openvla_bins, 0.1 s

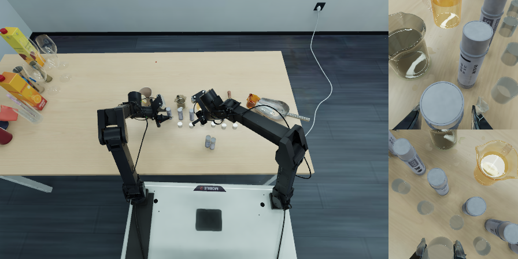R 39 -67 966, -32 1 95, 81 -52 27, 24. L -133 -82 1075, 83 0 56, 31 83 -46, 43. Camera 957, -1 -47 -88

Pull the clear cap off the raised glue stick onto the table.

119 131 131 127 129 130 0 125 126 122 129 128 128 129
